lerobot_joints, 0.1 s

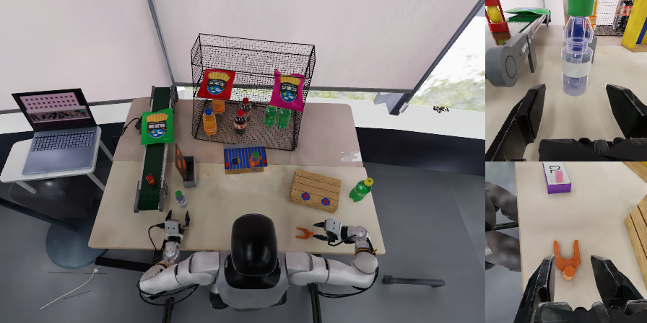R joints 16 -83 18 22 54 -45 73, 168 -262 69, 24 77 -59, 96 -26 6, 36. L joints 14 63 -39 8 -58 -53 10, 253 284 42, 99 -3 -11, -3 -100 0, 62. Camera -146 44 1126, 51 -2 -86, -1 -100 2
{"right_j1.pos": 15.8, "right_j2.pos": -82.9, "right_j3.pos": 18.4, "right_j4.pos": 22.1, "right_j5.pos": 54.3, "right_j6.pos": -45.1, "right_j7.pos": 73.0, "right_grip.pos": 44, "left_j1.pos": 13.9, "left_j2.pos": 63.4, "left_j3.pos": -39.2, "left_j4.pos": 7.9, "left_j5.pos": -58.0, "left_j6.pos": -52.6, "left_j7.pos": 9.7, "left_grip.pos": 76}

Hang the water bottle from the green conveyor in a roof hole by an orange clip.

{"right_j1.pos": 11.2, "right_j2.pos": -79.7, "right_j3.pos": 20.4, "right_j4.pos": 29.9, "right_j5.pos": 51.9, "right_j6.pos": -45.0, "right_j7.pos": 78.6, "right_grip.pos": 44, "left_j1.pos": 14.5, "left_j2.pos": 63.5, "left_j3.pos": -39.7, "left_j4.pos": 7.5, "left_j5.pos": -57.9, "left_j6.pos": -52.6, "left_j7.pos": 9.9, "left_grip.pos": 77}
